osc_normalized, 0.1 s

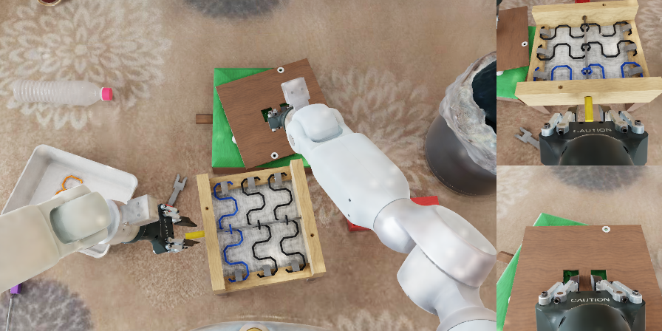R 661 -34 85, 52 21 -83, 37 -93 0, 20. L 352 133 141, 11 -54 -84, -98 -20 0, 35. Camera 106 14 1238, 34 1 -94, 4 -100 0

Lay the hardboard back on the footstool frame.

[0.005, 0.006, 0.074, -0.002, 0.003, 0.001, 1.00, -0.019, 0.043, 0.070, 0.000, 0.000, 0.000, 0.28]
